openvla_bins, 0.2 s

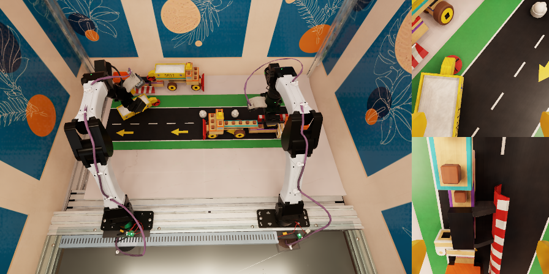R 275 -104 1018, 2 48 87, -5 -87 48, 93. L -293 -168 992, 50 7 86, 62 66 -41, 92. Camera 943, 0 -50 -87

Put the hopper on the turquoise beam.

128 128 128 128 128 128 255 112 128 136 132 131 130 255
